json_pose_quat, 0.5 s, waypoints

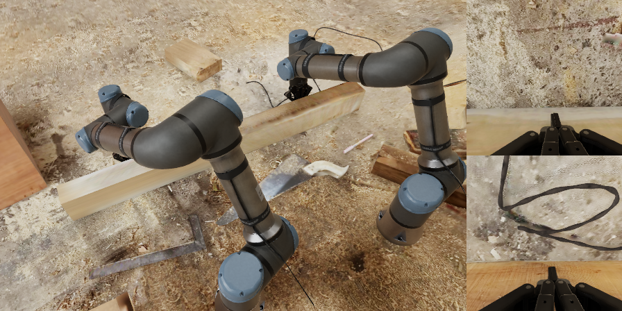R 620 -272 58, -23 -1 -97, 2 -100 0, 0. L 602 449 55, -24 -1 -97, 3 -100 0, 0. Camera -339 482 1147, 58 -27 -77, -42 -91 0
{"right": {"position": [0.620, -0.272, 0.058], "rotation": [0.001, 0.993, 0.011, -0.118], "gripper": 0.000}, "left": {"position": [0.602, 0.449, 0.055], "rotation": [0.004, 0.993, 0.012, -0.119], "gripper": 0.000}}

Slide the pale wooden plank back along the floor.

{"right": {"position": [0.629, -0.270, 0.047], "rotation": [0.005, 0.991, 0.010, -0.136]}, "left": {"position": [0.613, 0.450, 0.047], "rotation": [0.001, 0.991, 0.013, -0.137]}}
